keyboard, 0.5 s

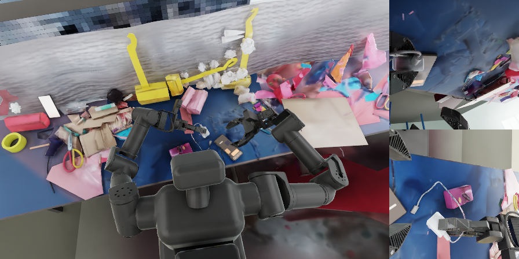R 144 1066 525, -76 64 -12, -15 1 99, 93. L 22 1120 587, 88 47 -3, 40 -78 -48, 22. Camera 1206, -2 88 47, 100 2 0

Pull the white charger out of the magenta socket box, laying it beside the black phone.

R> d4 r1 z2 L> d4 f30 w5 k2 q1 l1 x22
